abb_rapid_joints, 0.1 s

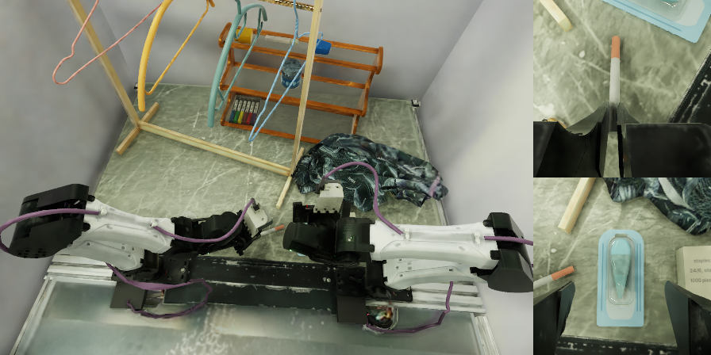R joints 84 59 38 -50 53 68, 138 -136 124, 82 8 -56, 10 -100 1, 86. L joints -78 70 18 18 -16 -9, 111 18 56, 46 -71 -54, -84 -54 -2, 10. Camera -181 -15 841, 52 2 -85, 6 -100 1
T_ROB_R: MoveAbsJ [83.6,59.3,37.7,-50.1,53.5,67.7], vmax, fine, tool0;
T_ROB_R: g_MoveTo 85.8;
T_ROB_L: MoveAbsJ [-77.7,69.9,17.5,18.0,-16.3,-8.9], vmax, fine, tool0;
T_ROB_L: g_MoveTo 9.5;

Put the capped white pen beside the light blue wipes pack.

T_ROB_R: g_MoveTo 86.8;
T_ROB_L: MoveAbsJ [-77.8,77.9,14.2,29.8,-18.7,-10.8], vmax, fine, tool0;
T_ROB_L: g_MoveTo 0.0;
